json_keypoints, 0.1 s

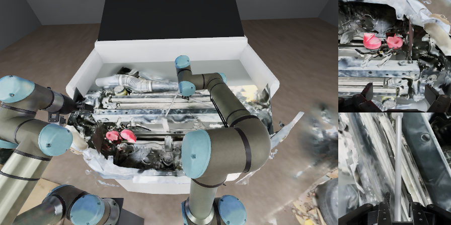R 630 -172 554, 21 -18 -96, -89 38 -27, 29. L 375 365 711, 49 -1 -87, 0 100 -1, 88. Camera -71 -65 1217, 65 3 -76, 1 -100 -3
{"right": {"points": [604.4, -150.0, 669.0, 651.1, -181.3, 560.2, 607.9, -163.0, 547.3]}, "left": {"points": [315.6, 366.0, 815.4, 375.2, 418.3, 710.4, 374.8, 310.8, 711.7]}}

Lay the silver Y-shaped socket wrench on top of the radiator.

{"right": {"points": [603.7, -149.3, 679.1, 650.3, -180.5, 570.2, 607.5, -162.4, 557.4]}}
